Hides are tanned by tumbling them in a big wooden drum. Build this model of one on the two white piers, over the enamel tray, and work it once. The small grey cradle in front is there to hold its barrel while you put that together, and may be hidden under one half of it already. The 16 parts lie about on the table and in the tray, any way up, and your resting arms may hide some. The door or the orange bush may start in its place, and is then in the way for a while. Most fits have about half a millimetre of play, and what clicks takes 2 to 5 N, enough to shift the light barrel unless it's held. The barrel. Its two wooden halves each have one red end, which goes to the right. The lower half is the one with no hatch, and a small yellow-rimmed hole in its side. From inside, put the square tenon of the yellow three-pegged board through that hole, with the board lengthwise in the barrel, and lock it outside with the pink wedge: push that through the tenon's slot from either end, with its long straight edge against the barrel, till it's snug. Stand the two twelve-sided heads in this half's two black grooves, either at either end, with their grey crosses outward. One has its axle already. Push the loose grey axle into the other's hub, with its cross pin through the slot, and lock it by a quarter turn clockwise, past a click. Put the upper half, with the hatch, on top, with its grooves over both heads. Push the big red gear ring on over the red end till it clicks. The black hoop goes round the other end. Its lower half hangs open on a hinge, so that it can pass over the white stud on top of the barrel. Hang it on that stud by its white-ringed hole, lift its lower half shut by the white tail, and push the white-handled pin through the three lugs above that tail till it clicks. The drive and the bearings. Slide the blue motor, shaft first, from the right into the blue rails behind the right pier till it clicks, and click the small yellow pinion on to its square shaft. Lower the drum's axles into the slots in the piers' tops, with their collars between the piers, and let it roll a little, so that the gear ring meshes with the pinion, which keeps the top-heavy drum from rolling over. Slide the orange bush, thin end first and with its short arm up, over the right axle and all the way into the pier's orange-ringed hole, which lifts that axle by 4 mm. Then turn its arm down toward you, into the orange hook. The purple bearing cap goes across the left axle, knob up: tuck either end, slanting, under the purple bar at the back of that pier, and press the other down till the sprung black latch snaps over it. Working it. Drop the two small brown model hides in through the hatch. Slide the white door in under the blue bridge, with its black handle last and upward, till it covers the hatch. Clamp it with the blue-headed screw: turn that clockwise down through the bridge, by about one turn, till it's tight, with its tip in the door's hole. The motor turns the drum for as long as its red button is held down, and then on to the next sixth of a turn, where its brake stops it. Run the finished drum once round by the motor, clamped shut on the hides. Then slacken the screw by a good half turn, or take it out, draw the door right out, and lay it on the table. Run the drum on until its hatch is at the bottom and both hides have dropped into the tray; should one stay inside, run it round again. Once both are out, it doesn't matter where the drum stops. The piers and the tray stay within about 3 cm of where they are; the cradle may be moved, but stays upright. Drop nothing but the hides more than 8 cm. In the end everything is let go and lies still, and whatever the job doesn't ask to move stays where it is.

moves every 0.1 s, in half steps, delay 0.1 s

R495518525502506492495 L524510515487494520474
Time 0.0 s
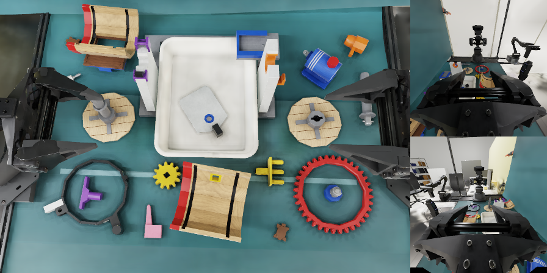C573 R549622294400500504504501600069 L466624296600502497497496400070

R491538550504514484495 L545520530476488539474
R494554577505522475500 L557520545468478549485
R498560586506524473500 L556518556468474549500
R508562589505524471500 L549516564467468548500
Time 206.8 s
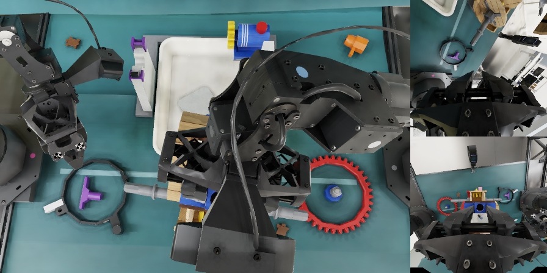C573 R508615265488595470402493516030 L453643285518585450547448428021

R476574482462496490490 L490514522555526471500
R504588456479496497490 L498506524552526467500
R525592447488496500490 L504498525552526465500
R528570461495498504490 L511488522551528462500
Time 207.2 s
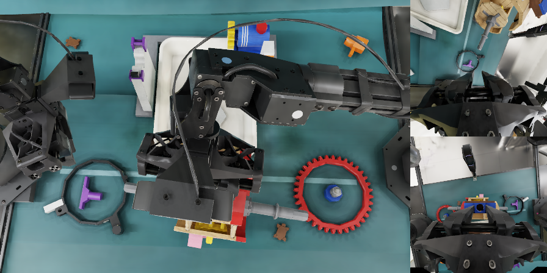C573 R503632265495588453401503516030 L451644287529592475525467409021

R522556473495498504490 L514480519549528461500
R512526486 L518470517547528457500
R506500494 L520464513545528456500
R507486495 L518478510530518471500
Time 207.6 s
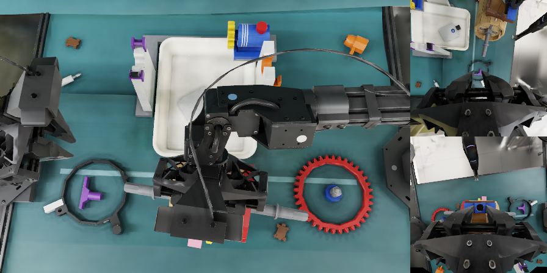C573 R505643261495588452401503515030 L452639290550586493502490400021

R506486497 L512492507514508487500
R506484497 L510500508506500497500
R506484497 L510502508
R505486496 L510504508
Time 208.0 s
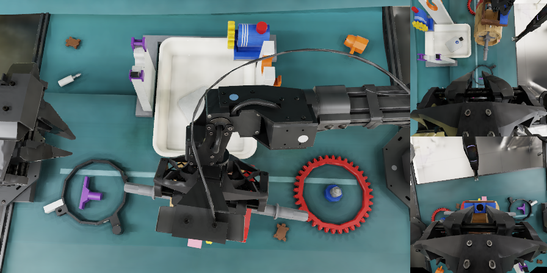C573 R506643261495588452401502515030 L453636290557582496495499400021

R502488496 L509504505
R501494498 L507504504
L504504502
L502502501
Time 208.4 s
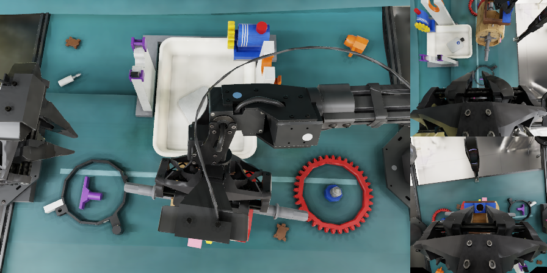C573 R506642261494587451401502515030 L454637290558582498495500400021

L502502501
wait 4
R500504500
R503510499501502503490
R503516499
R503518499501502503490
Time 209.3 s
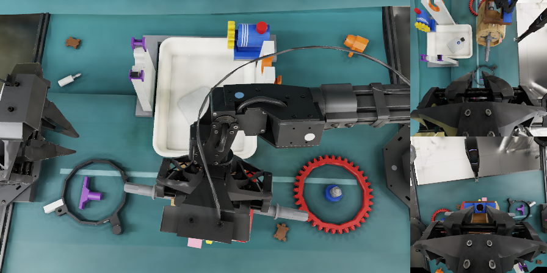C573 R506642261493587451401501515030 L454637291557582498496500400021

R504516500
R503510499
R503506499
R501506498
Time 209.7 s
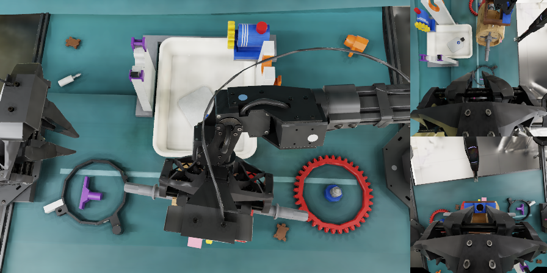C573 R507644261492587451401499516030 L454637291557582498496500400021

R501506498
R503506499
R501506498
hold
hold
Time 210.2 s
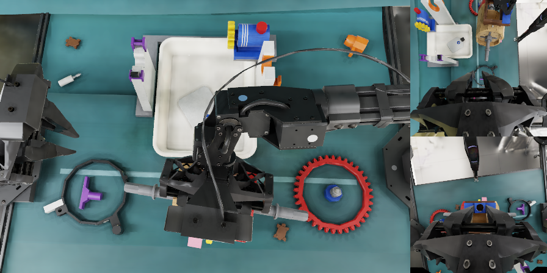C573 R507644261492587451401500516030 L454637291557582498496500400021

R501506498
R501506498
R501504498
R500504500
R499506502
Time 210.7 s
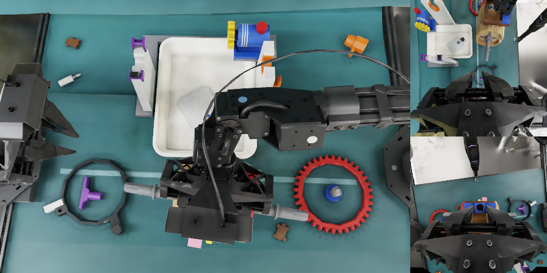C573 R507645261492587451401500516030 L454637291557582498496500400021

R499506502
R499506502
R499506502
R500506500
R500504500
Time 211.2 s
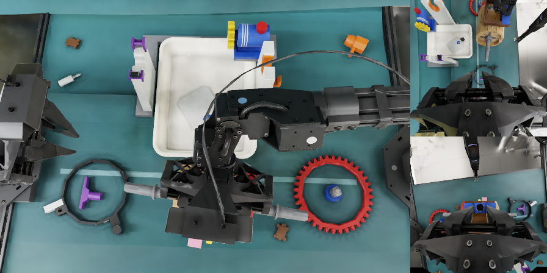C573 R507645261492587451401500515030 L454637291557582498496500400021

R500504500
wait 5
R500508500
R500514500
R500510500
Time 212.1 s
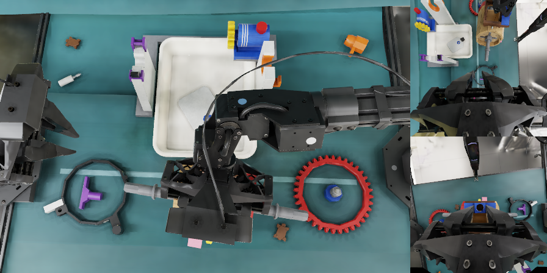C573 R507646261492587451401500516030 L454637291557582498496500400021

R500512500
R500514500
R500512500
R498512499
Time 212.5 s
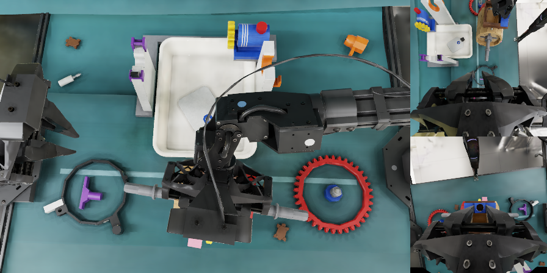C573 R507648261492587452401500516030 L454637291557582498496500400021

R499516502
R499514502
R500516500
R499518502
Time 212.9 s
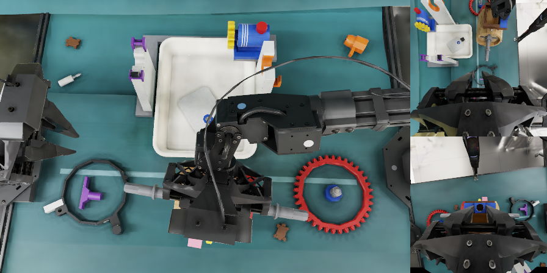C573 R507650261492587451401499516030 L454637291557582498496500400021

R497516501
R497512501
R499512502
R500512500
R500500500
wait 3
R498500499500500500518
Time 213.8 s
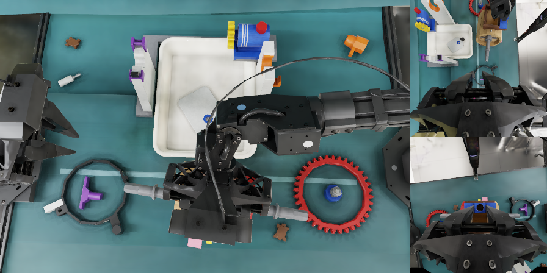C573 R507650261491587451401499516030 L454637291557582498496500400021

R500500500500500500518
R500500500500500500513
hold
hold
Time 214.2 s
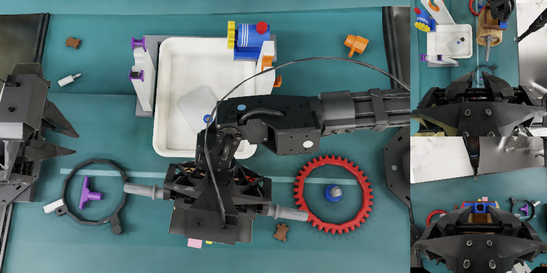C573 R507650261492587451401499516046 L454637291557582498496500400021

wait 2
R501478514
R505454528
R528454552509520491500
R550462571516540484500
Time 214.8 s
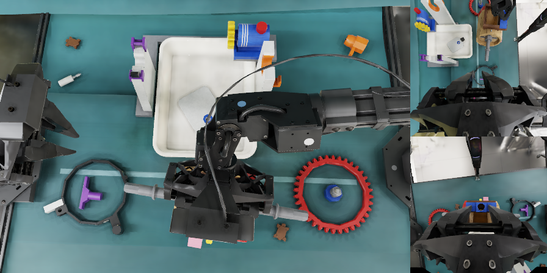C573 R508648262494587452401501515047 L454637291557582498496500400021

R570478575521552479500
R581498572522554476500
R588510569524556477491
R589516570523556479491
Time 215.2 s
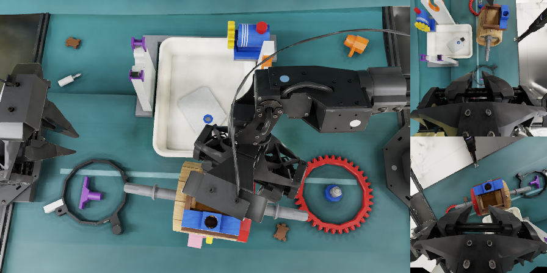C573 R520644273493593465411510545045 L454637291557582498496500400021

R590542568524554481494
R588566569523554483500
R589588563522548485500
R589602558521544487500
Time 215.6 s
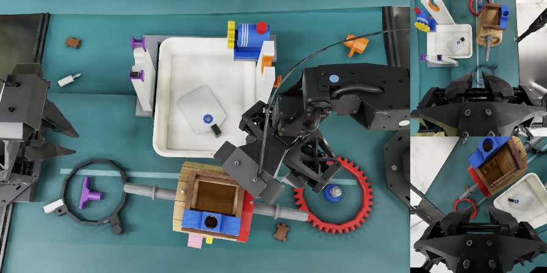C573 R535651283494598480432511573038 L454637291557582498496500400021

R592604553520540488500
R596604550519538490500
R602600547518536492500
R607600543518532492500
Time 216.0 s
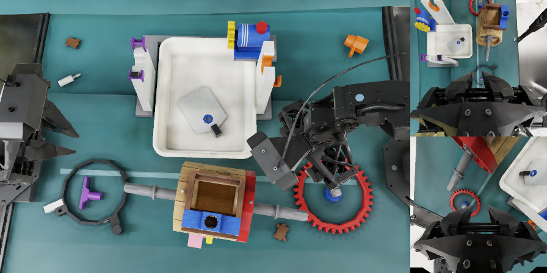C573 R551668291496600492452505588038 L454637291557582498496500400021

R589600533516524493500
R571600525510518494500
R543568517507510495500
R525540512503506495500
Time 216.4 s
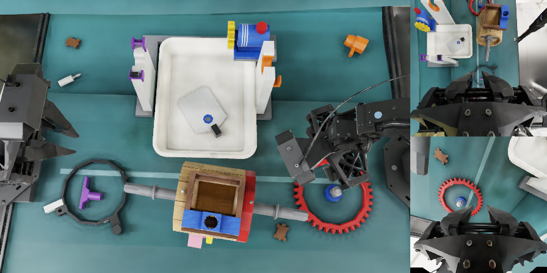C573 R564682296497600500465499593038 L454637291557582498496500400021

R517522507501502494500
R514518508501502494500
R512516507501502494500
R512516507501502494500
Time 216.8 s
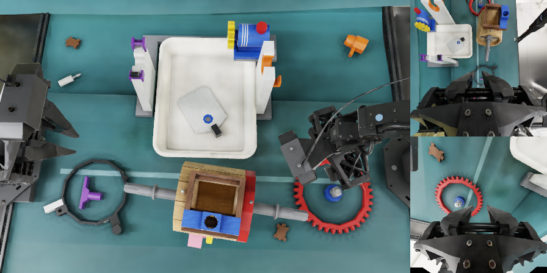C573 R565684296497600500465498594038 L454637291557582498496500400021

R509512505
R507506504
R504504502
hold
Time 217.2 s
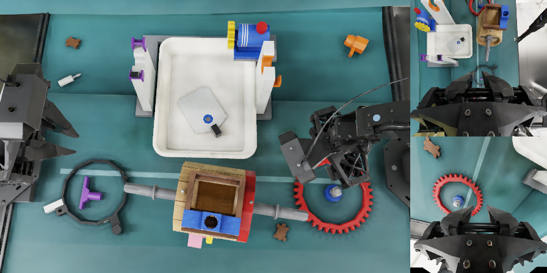C573 R566686297499600501466499594038 L454637291557582498496500400021

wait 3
R502518501
R502534501
R499536502
R499532502499500497500
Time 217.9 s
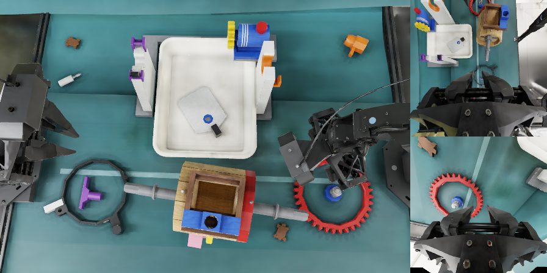C573 R566690297499600501466499594038 L454637291557582498496500400021

R501520503
R499516502
R500516500
R500518500
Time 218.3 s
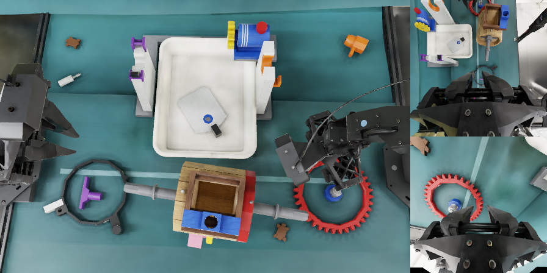C573 R566694297500600501467499594038 L454637291557582498496500400021

R500516500
R500516500
R501514498
R501510498
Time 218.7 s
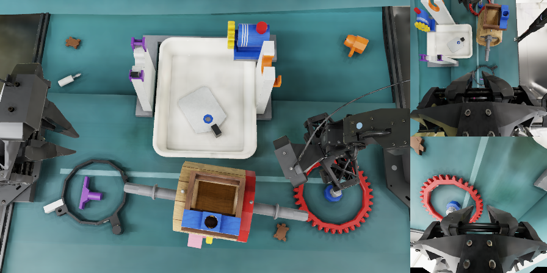C573 R566697297500600501467499595038 L454637291557582498496500400021

R500504500
hold
hold
hold
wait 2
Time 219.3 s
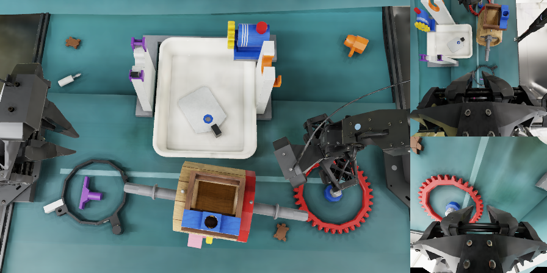C573 R566698297500600501467500594038 L454637291557582498496500400021

hold
R500500500500500500471
R500500500500500500471
R500500500500500500484
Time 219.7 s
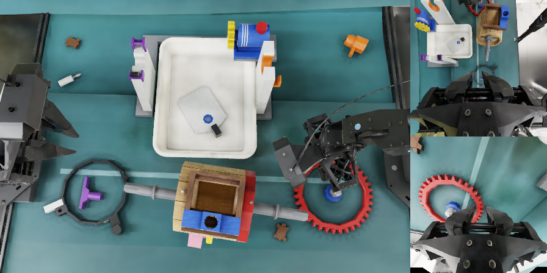C573 R566698297500600500467500594022 L454637291557582498496500400021

R500500500500500500490
R500500500500500500490
R500500500500500500490
hold
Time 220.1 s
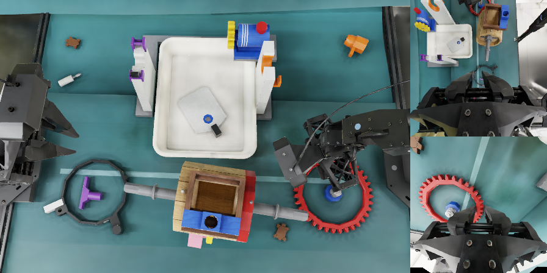C573 R566698297500600500467500594019 L454637291557582498496500400021

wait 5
R501472503 L520490502517516502509
R500444504 L542476503535530503509
R493412537 L560468499546540503506
R485394569502500505490 L566464493549542502500
R461388575502512522490 L568462489551542503500
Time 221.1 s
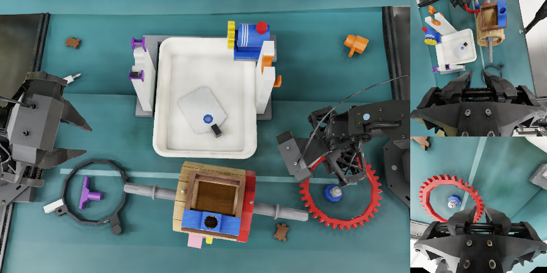C573 R568689300503600500466501594019 L461635291555583505478520405030

R438386559501520535490 L570460489551542503500
R418398528499522543490 L572460485551542503500
R412408506499522547490 L574460482552542501500
R413414496496524548490 L573460476550540500500
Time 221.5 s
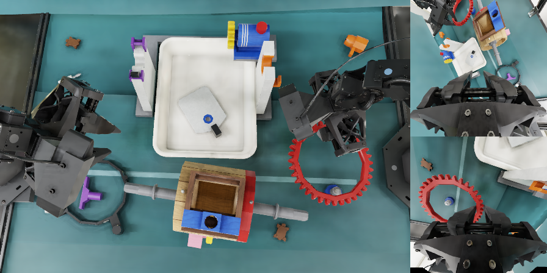C573 R559673309486599500477497597019 L473630289555582517454547425030

R413410493496524548490 L573460472550540500500
R411396487492524552490 L574460465552540501500
R407384483490524556490 L574460461552538501500
R408368481485526560490 L573462456552536501500
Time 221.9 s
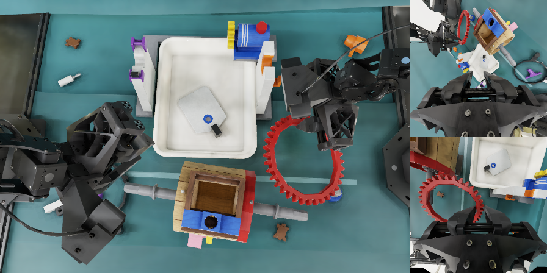C573 R546660308461592500494497600019 L485626284558576528436564458030

R407356478483526564490 L573460451552536501500
R398412482485520551490 L572478464544530499500
R386470487490512538490 L572494478535524499500
R418496491495506522490 L546494491520514497500
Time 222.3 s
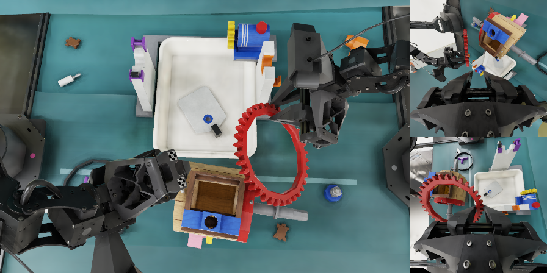C573 R531645306436577500508506600019 L498624277563569537428569494030

R455490494498502512490 L522484498507504495500
R479480497500502509490 L507476504501500494500
R484478496501500507490 L503478504498500495500
R484476496501500507490 L503478504498500495500
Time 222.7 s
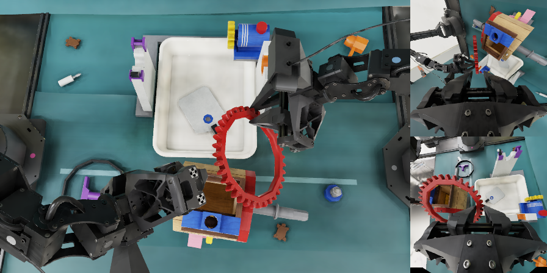C573 R525647305433574500509508599019 L502626275564566538428569502030

R485478494501500507490 L503478504498498495500
R490482497 L500480504
R494488499 L500486504
R497494501 L498490504
